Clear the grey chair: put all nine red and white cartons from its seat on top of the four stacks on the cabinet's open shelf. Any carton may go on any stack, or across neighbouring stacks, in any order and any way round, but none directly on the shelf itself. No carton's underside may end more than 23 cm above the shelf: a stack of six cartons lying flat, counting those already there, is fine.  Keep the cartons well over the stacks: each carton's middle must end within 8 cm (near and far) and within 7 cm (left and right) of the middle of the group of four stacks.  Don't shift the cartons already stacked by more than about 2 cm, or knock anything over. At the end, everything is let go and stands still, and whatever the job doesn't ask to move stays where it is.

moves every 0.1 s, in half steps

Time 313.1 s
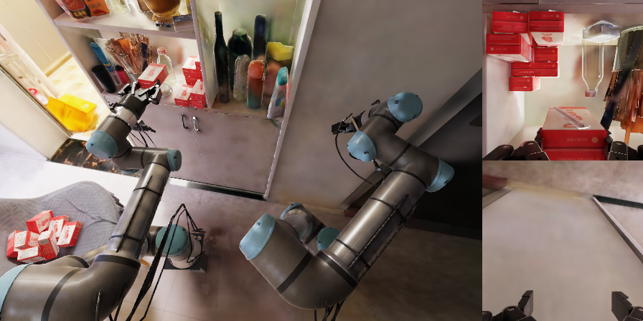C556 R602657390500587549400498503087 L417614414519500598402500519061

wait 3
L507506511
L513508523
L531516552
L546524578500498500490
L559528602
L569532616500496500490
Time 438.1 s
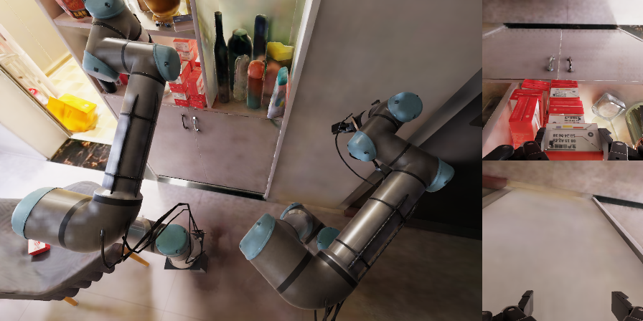C556 R602657390500587549400498503087 L428615426509587549402500517061

L527522591
L518526565
L511528544
L506524525
L504522512
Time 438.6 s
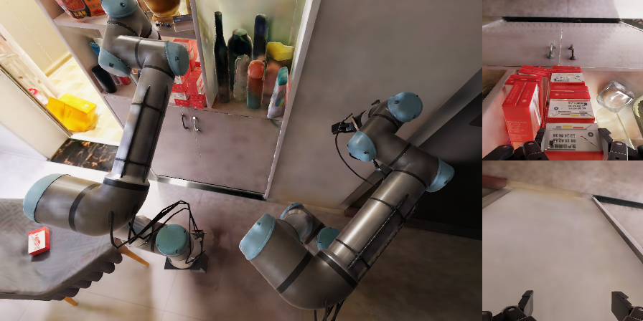C556 R602657390500587549400498503087 L431618436509587549402500517061

L502516507
L501510503
L500506500
hold
hold
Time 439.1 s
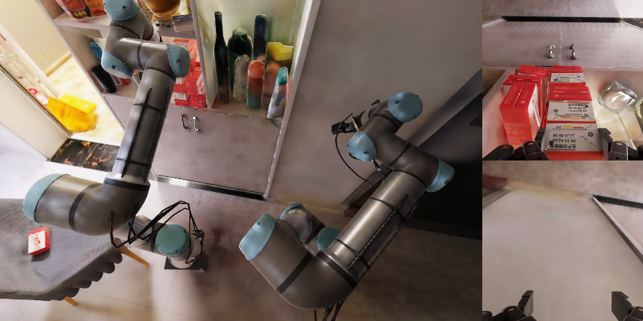C556 R602657390500587549400498503087 L431620437509587549402500517061

L501502498500500500514
L501500498500500500512
L500500500500500500512
L500500500500500500512
L500500500500500500512
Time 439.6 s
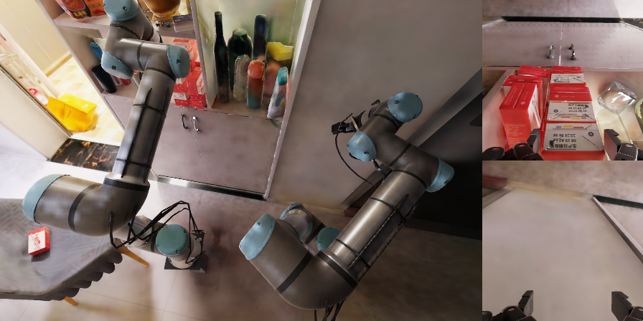C556 R602657390500587549400498503087 L431620437509587549402500517073

hold
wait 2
L499492491
L497488482
L492472460
L488460441
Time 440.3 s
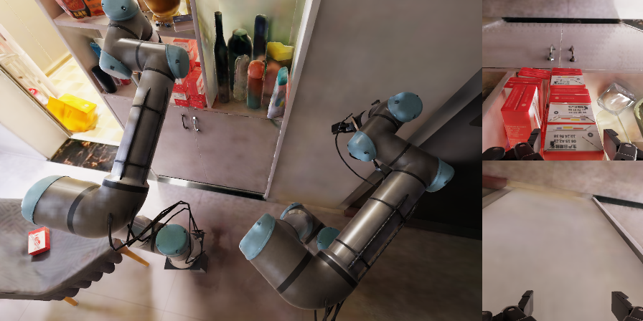C556 R602657390500587549400498503087 L431620436509587549402500517073

L456456429
L427456421499502502500
L385482441496512511500
L353508460493522521500
L331540488489534532509
